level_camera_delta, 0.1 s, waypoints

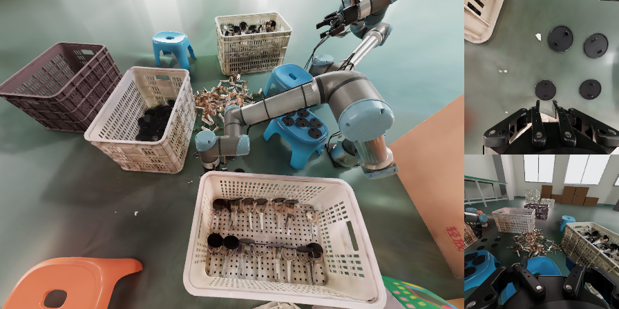R 455 415 1018, -85 52 5, 2 -6 100, 87. L -79 781 317, 5 99 -13, 93 0 38, 32. Camera 837, 0 85 52, 100 0 0

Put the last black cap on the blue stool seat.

L501531500500500500499
